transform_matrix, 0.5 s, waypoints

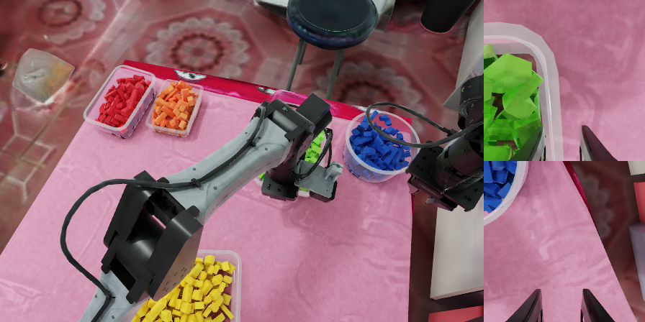R 348 -312 158, 5 -4 -100, -57 -82 1, 28. L 379 -87 41, -2 -15 -99, -98 18 -1, 25. Camera 104 -23 702, 45 4 -89, 10 -100 0
right matrix: 0.819 -0.572 0.051 0.348 -0.571 -0.820 -0.043 -0.312 0.066 0.006 -0.998 0.158; gripper: 0.028
left matrix: -0.182 -0.983 -0.015 0.379 -0.972 0.182 -0.145 -0.087 0.146 -0.012 -0.989 0.041; gripper: 0.025

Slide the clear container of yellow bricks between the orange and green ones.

left matrix: -0.135 -0.991 0.005 0.373 -0.976 0.132 -0.171 -0.092 0.169 -0.028 -0.985 0.097; gripper: 0.028
